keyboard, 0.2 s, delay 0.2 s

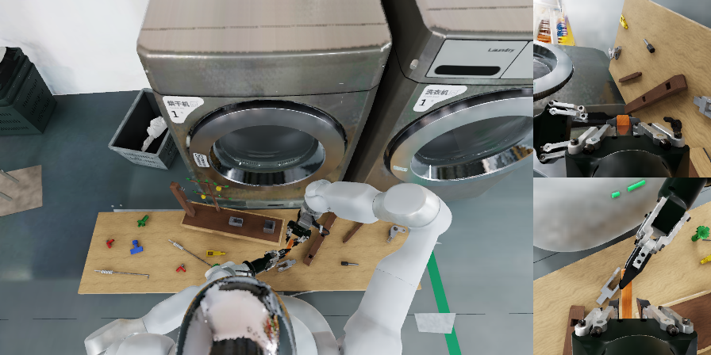R 66 1200 346, -30 92 -27, -88 -15 45, 24. L 58 1195 317, 79 37 48, -27 92 -27, 16. Camera 1491, -2 88 47, 100 2 0

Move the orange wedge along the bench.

R> d7 r11 w4 e1 L> a24 f11 w6 i4 e2 j3 x16
